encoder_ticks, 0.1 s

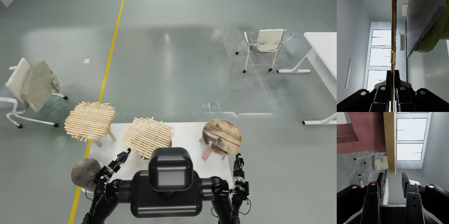R joints -35 -9 114 77 -62 22 32, 252 -527 251, 97 -24 -5, 5 -2 100, 31. L joints 32 22 -94 -98 70 -39 -29, 287 250 304, 78 -62 2, 0 -3 -100, 7. Camera -95 5 1431, 52 -3 -85, -2 -100 2
1650,1943,3350,2927,1340,2300,2415,31,2415,2303,981,932,2839,1600,1713,7

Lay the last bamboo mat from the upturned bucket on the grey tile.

1650,1943,3350,2927,1340,2300,2415,32,2290,2339,1035,1003,2852,1531,1722,0
